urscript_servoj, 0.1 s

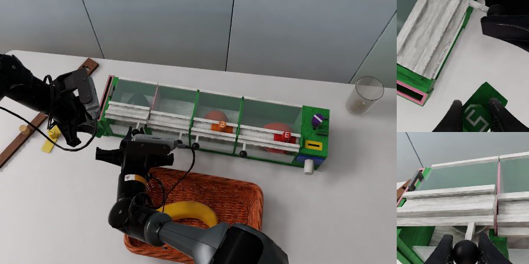R joints 70 142 -94 85 -52 -38, 371 152 110, 91 22 -37, 13 -96 -25, 18. L joints 5 105 -73 -25 61 77, 363 242 152, 6 -43 -90, -89 -43 15, 16. Camera 20 -35 939, 41 5 -91, 12 -99 0
servoj([1.2231, 2.4723, -1.6372, 1.4845, -0.9042, -0.6665]) # right
rq_move(210) # right
servoj([0.0918, 1.8379, -1.2778, -0.4408, 1.0636, 1.3395]) # left
rq_move(214) # left

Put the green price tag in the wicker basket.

servoj([1.2244, 2.5007, -1.6374, 1.4728, -0.8913, -0.6657]) # right
rq_move(228) # right
rq_move(230) # left
